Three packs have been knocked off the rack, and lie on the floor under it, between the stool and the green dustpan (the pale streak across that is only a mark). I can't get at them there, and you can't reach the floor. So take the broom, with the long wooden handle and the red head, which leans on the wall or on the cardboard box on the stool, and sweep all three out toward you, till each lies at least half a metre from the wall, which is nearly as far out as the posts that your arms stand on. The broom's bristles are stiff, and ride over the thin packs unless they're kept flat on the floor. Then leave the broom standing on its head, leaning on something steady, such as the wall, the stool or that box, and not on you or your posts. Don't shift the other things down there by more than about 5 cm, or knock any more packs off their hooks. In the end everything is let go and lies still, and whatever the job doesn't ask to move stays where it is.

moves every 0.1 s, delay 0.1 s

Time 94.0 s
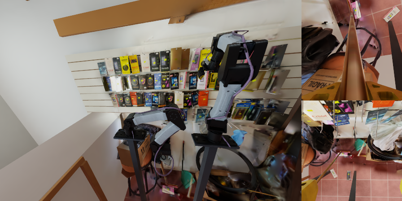C521 R602524412505587549599503484083 L504673367513596526456529415022

L451501457484495522490
L452501459484495522490
L452500459485494523490
L453500460485495523490
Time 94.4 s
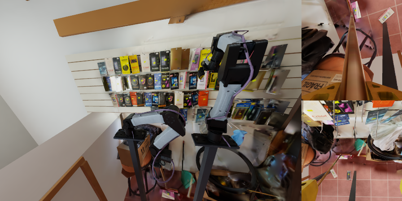C521 R602524412505587549599503484083 L502671358512596524456527415022

L454500460485495523490
L452500461485495524490
L453499462486494524490
L453499462486494525490
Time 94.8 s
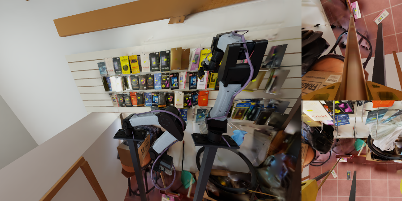C521 R602524412505587549599503484083 L502670352512597523456526414022

L453498462486495525490
L453498463486495525490
L453498463486495525490
L453498463487496525490
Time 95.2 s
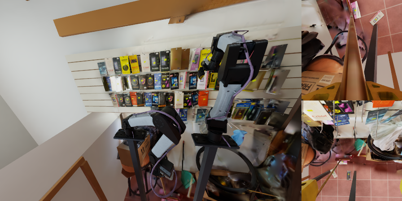C521 R602524412505587549599503484083 L501668343511597521457523413022

L453497464487496525490
L453497464488496525490
L454497465488496525490
L455497465488497525490
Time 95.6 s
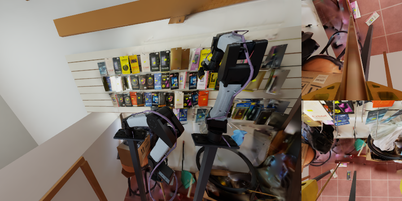C521 R602524412505587549599503484083 L500667337510598519458521412022

L456496466488497525490
L456496466488497525490
L456496465488497525490
L457496466489498524490
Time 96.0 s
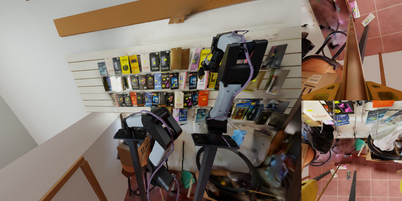C521 R602524412505587549599503484083 L499666330509598518459520411022

L457496466490499524490
L459495470491499523490
L460495475492500523490
L464488493499501519490
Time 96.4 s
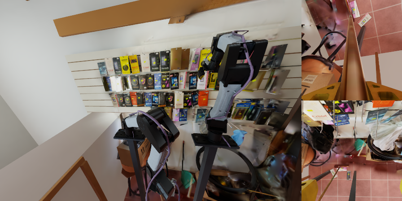C521 R602524412505587549599503484083 L498666324508598516460518410022

L468482509507502516490
L470474517510503514490
L472469527513503512490
L473473535514500513490
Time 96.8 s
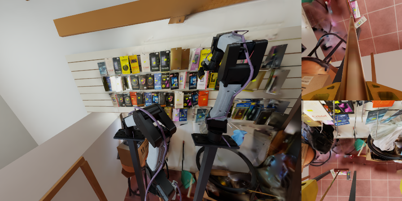C521 R602524412505587549599503484083 L498661319508599512459514410022

L475478541515498513490
L477484550516495514490
L478486556517492515490
L478488561516489516490
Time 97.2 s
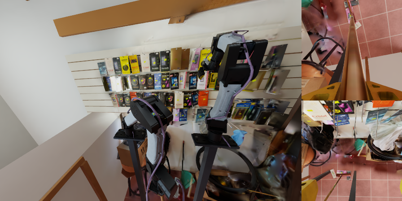C521 R602524412505587549599503484083 L501654318509599507463510408022

L476489560515489516490
L476490561513488517490
L477490560511487517490
L480491561507485516490
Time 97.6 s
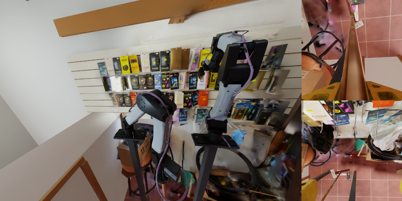C521 R602524412505587549599503484083 L506652328507599509479510403022

L481491561504484516490
L477493546503489515490
L476495541500490514490
L476495538497490513490
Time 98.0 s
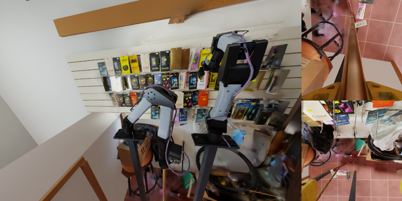C521 R602524412505587549599503484083 L510649344504599511500511401022

L476496531496491513490
L478496534494489512490
L478497534493489511490
L476497526493492511490
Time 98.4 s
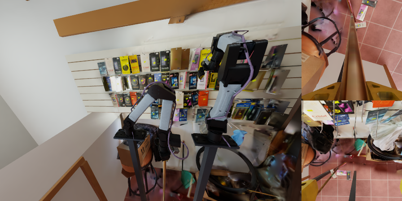C521 R602524412505587549599503484083 L512648356503600508516507402022

L476498527493490511490
L475498525492490511490
L474500527492488510490
L473502528491486510490
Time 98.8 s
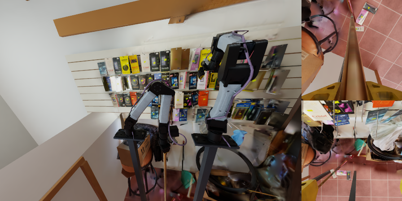C521 R602524412505587549599503484083 L514647369505600506533504406022

L473505524490487509490
L474508521489488508490
L476511517490489508490
L478513511490491507490
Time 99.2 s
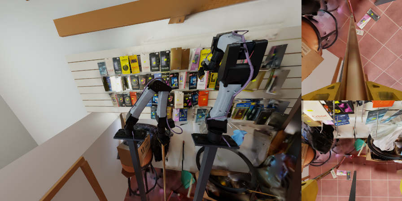C521 R602524412505587549599503484083 L513647384506600506552502415022

L481513503490494507490
L481512499490496506490
L481511496490497506490
L481511494491498507490
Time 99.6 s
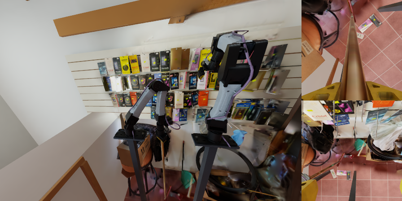C521 R602524412505587549599503484083 L513649392506600507561502421022

L482511491491499507490
L482510488491500507490
L481510488491500507490
L481510490492500507490
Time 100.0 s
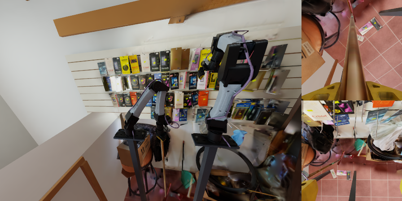C521 R602524412505587549599503484083 L513650395507599509564502424022

L482510491492500508490
L482510490493500508490
L483509488492501508490
L482508486492502508490
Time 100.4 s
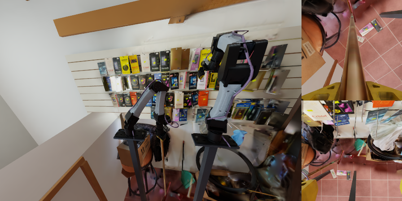C521 R602524412505587549599503484083 L513651397507599509566503425022

L482508485492502508490
L482508484491502507490
L482508483491502507490
L482507483491502507490
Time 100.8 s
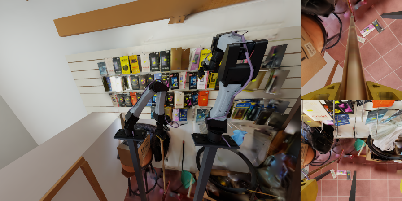C521 R602524412505587549599503484083 L512651398506599510566503425022

L484505483491502507490
L487503486493501505490
L489502488494501504490
L491501491496500503490
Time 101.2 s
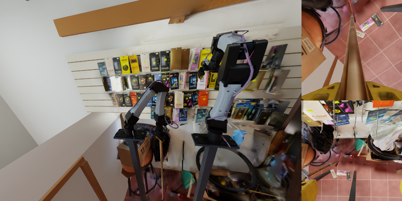C521 R602524412505587549599503484083 L510652396503600506565502424022

L494500495498500502490
L497500499
L499500502
L500500503
